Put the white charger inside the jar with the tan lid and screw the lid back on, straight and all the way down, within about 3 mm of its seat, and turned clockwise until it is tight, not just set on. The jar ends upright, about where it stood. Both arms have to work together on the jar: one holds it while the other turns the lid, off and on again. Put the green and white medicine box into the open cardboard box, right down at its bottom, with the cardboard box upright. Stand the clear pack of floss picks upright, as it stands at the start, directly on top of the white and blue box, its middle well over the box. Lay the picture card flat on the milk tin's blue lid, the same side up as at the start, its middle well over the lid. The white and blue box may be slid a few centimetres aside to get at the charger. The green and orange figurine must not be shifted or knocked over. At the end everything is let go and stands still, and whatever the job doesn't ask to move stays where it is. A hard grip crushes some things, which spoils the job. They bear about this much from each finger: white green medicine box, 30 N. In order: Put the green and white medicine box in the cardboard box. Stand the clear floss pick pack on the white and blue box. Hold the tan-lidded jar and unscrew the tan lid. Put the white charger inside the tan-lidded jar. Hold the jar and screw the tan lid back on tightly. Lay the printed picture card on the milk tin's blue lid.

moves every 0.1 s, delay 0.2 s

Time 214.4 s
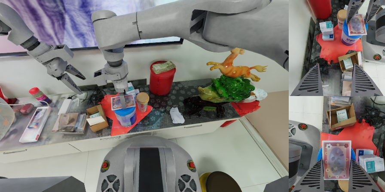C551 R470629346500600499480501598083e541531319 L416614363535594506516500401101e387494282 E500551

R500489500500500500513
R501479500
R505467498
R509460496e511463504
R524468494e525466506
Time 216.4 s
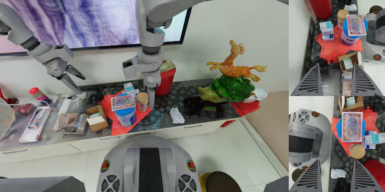C551 R503610336500600499480501598101e575512320 L416614363535594506516500401101e387494282 E500551

hold
hold
hold
hold
hold
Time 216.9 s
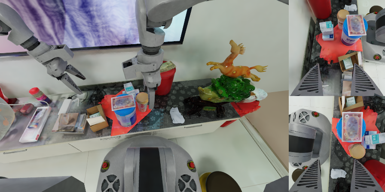C551 R502615334500600499479501598101e574516319 L415619361535594506517500401101e387499280 E500551

hold
hold
hold
hold
hold
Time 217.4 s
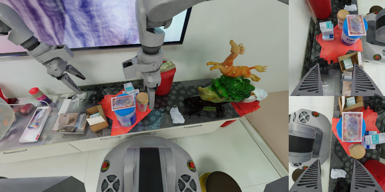C551 R502615334500600499479501598101e574516319 L415619361535594506517500401101e387499280 E500551

done
